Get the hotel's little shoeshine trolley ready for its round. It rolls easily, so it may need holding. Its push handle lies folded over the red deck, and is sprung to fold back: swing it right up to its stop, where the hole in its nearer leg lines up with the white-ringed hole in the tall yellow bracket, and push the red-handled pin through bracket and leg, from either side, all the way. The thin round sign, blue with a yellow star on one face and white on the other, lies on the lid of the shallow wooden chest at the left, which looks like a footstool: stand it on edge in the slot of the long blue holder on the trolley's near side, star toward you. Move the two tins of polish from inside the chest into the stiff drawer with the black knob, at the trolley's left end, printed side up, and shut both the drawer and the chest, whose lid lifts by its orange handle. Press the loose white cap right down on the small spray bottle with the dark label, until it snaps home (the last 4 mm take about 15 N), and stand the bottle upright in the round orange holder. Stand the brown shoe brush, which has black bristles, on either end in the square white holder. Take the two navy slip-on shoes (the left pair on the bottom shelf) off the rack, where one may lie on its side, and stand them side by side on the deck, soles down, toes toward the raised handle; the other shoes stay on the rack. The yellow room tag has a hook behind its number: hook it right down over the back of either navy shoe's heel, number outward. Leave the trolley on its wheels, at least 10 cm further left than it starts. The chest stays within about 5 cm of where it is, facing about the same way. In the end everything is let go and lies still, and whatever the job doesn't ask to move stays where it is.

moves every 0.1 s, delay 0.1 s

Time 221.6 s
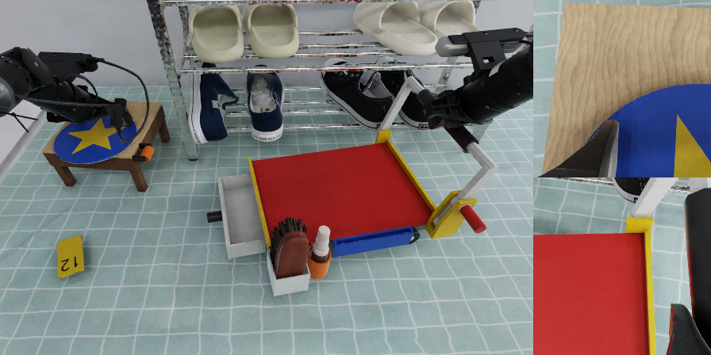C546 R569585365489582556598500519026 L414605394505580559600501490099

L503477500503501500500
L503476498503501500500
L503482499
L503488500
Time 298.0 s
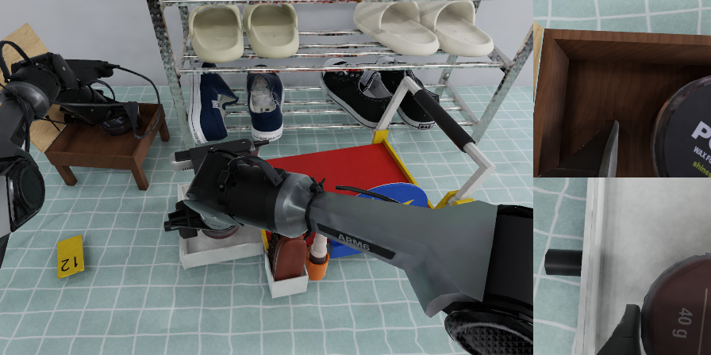C546 R478615337487588546596500527071 L413615404504584555600501491099

R499514499 L506499501500500499460
R500514499 L506500500500500500460
R500514498 L506500500500500500460
R500513498 L505500500500500500460
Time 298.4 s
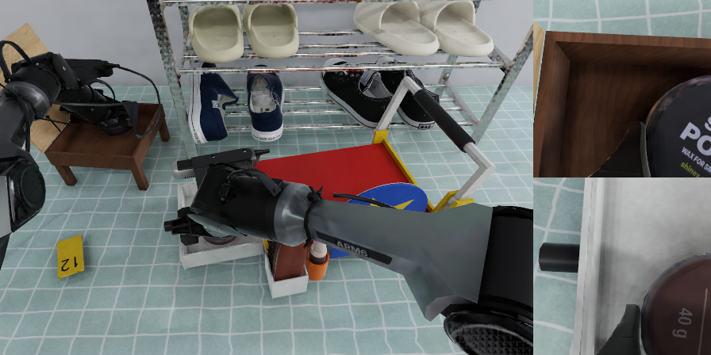C546 R478618336487588546596501527071 L413615405504583555600501492074

R500512498 L506500500500501499460
R500509498 L506500500
R501509498 L506500500
R501510498 L506500500
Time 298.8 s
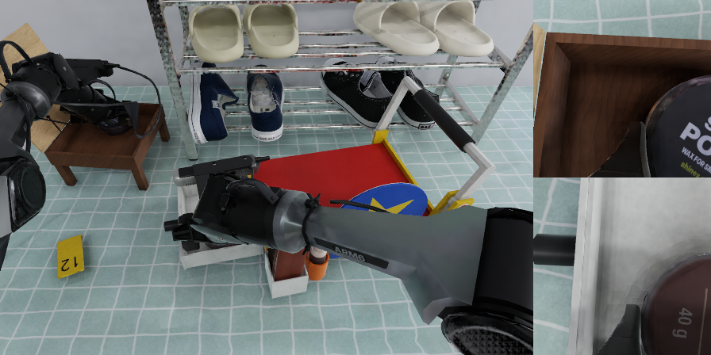C546 R478621335486588546596501527071 L413615405504583555600501492074

R501509499 L506500500
R500507499 L505500500
R500507499 L506500500
R501506499 L506500500
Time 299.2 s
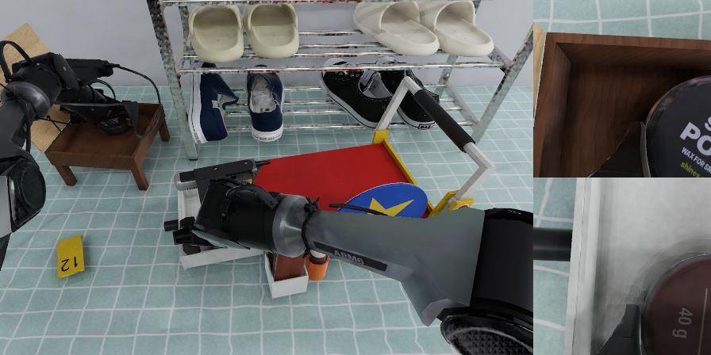C546 R478622335486587547596501527071 L413615405504583555600501492074

R501505499 L506500500
R501504500 L505500500
R500503500 L505500500
R500503500 L506500500
R500503500 L506500500
R500503500 L505500500
R500503500 L506500500
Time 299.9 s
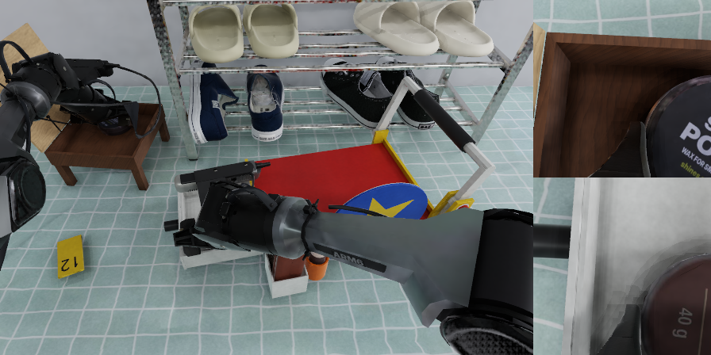C546 R479623335487588546596501527071 L413615405504583555600501492074

R500502500 L506500500
L506500500
L506500500
L505500500
L506500500
R500500500500500500514 L506500500
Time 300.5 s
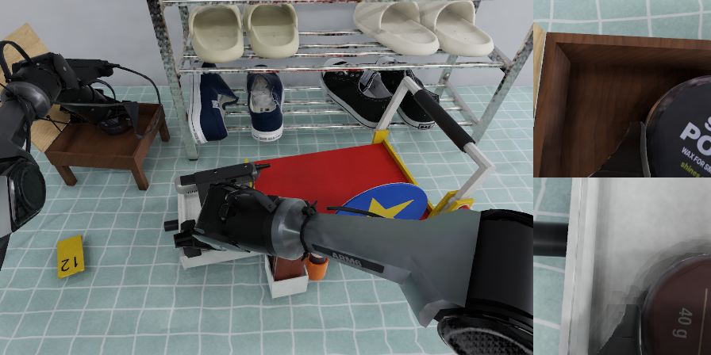C546 R479624335487588546596500527072 L413615405504583555600501492074

R500500500500500500510 L505500499
R500500500500500500507 L505500500
R502500501 L506500500
R502500501 L506500500
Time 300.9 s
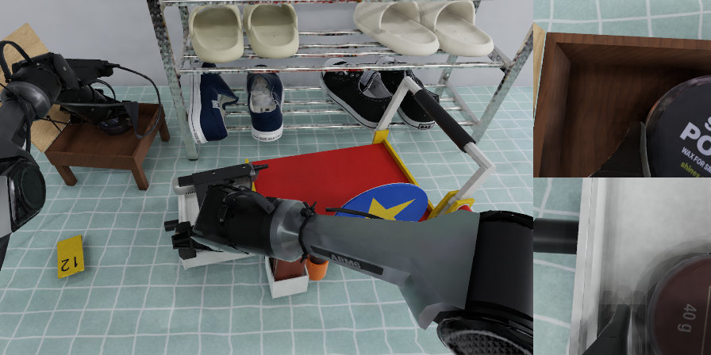C546 R478623334486588546596501528080 L413615405504583555600501492074

R502500501 L505500500
R502500501 L505500500
R502500501 L506500500
R502500501 L506486499502500500490
R502500501 L506472499504500500490
R502489501 L508456492506501500490
R502478500 L510442485508501501490
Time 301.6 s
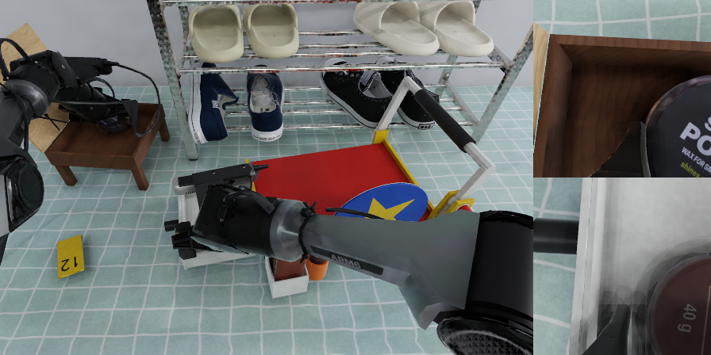C546 R478623334486588546596500528080 L414610404503582557600501492074

R506464501 L513440471507501501490
R510452501 L517442461505501500490
R520455503 L524456461
R530462506 L530468465501502499490
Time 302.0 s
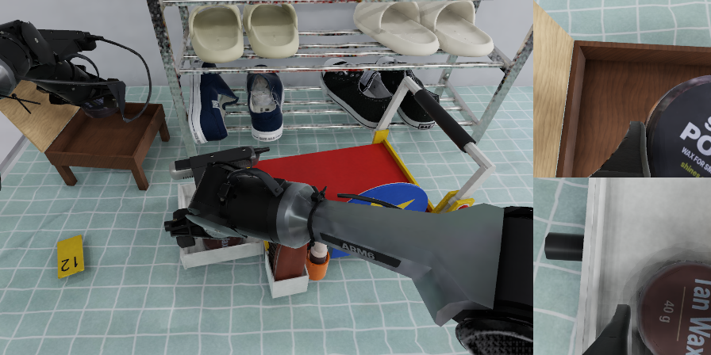C546 R480611335487587547596500528080 L417592393502579561600503493074

R534472507500501500500 L531478471
R537480506500502499492 L534487473499501499490
R538484505499502499492 L537492475498500500490
R539484506499501500495 L540495476
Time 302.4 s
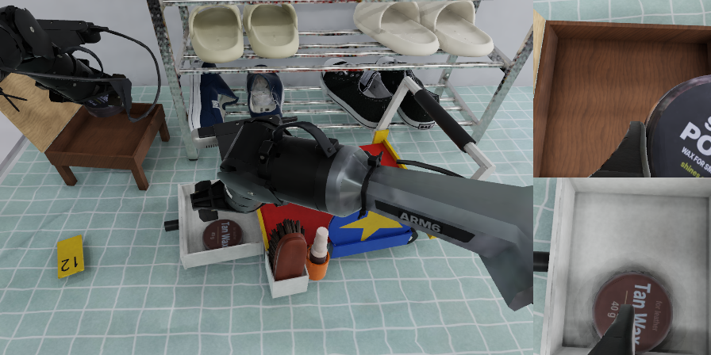C546 R491602337487587548596500527074 L427588383504581559600502491074

R529488505 L530496482
R528487505500500501495 L530496482500500500490
R529486505500500501495 L532496480499501500490
R534483506 L538496477
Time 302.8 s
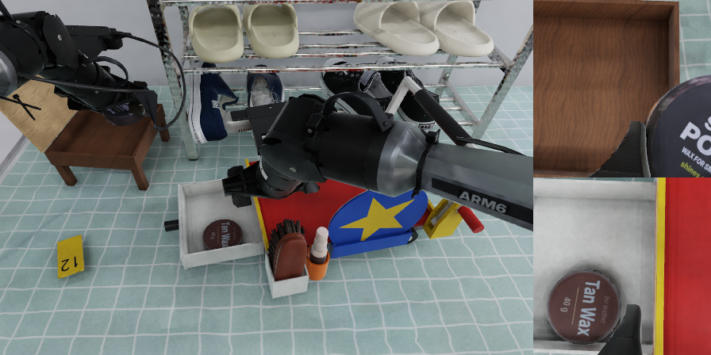C546 R501597339488587547597499526069 L437588377503582557600502491074

R526486505 L530496482
R527486505501500502500 L530497482500500499490
R530486505 L532499480499500499490
R535484506 L538500477
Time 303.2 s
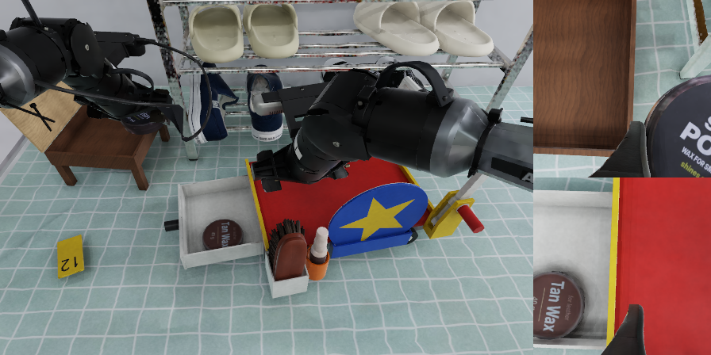C546 R511592341488587548597499525069 L447588371504583556600502491074

R525487505 L528499482
R525487505501500502492 L527505484500502500490
R529486505501501501492 L529511484
R535484506 L534517481501503500490
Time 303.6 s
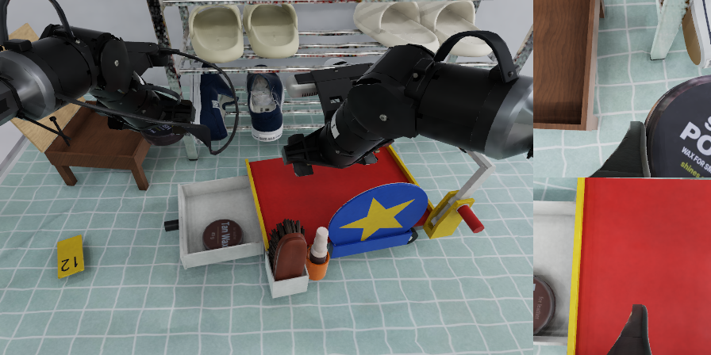C546 R522586344488586549597500524062 L458592365504584554599502489074

R526488504 L526511486
R527489502 L525512487501503499490
R530489502 L527514486501503499490
R536486503499500501500 L532519483501504499490
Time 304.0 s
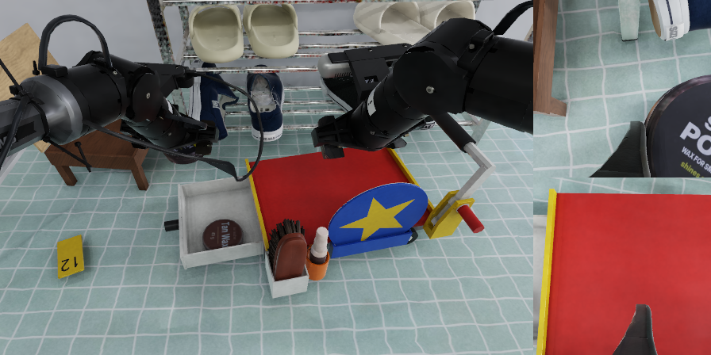C546 R530581346487586550597500524061 L465597361506584554599502487074

R528489502 L525515487501503499490
R529489502 L522513489501503499490
R532488503499501501500 L521515490
R537484504 L523519488501503499490
